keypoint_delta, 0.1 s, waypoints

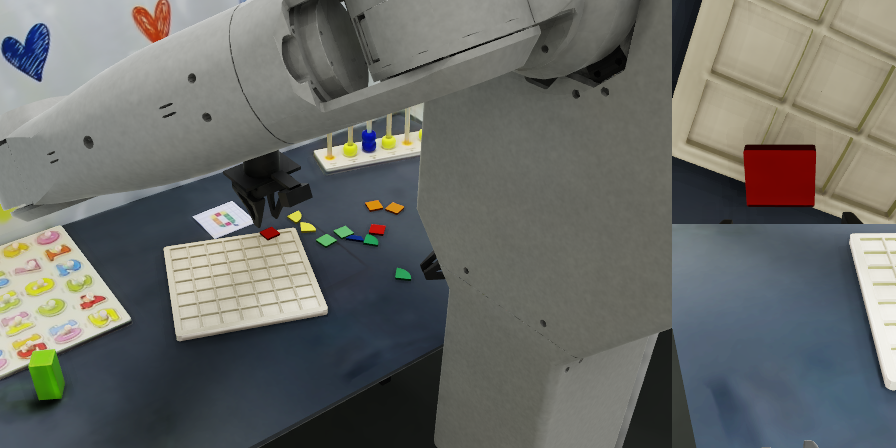R 125 660 823, -91 33 -25, -26 1 97, 10. L -116 732 1050, 1 100 1, -79 1 -62, 33. Camera 779, 0 58 81, 100 0 0

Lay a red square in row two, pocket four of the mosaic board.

R500499499502502496499502504 L500500500497500500504499506
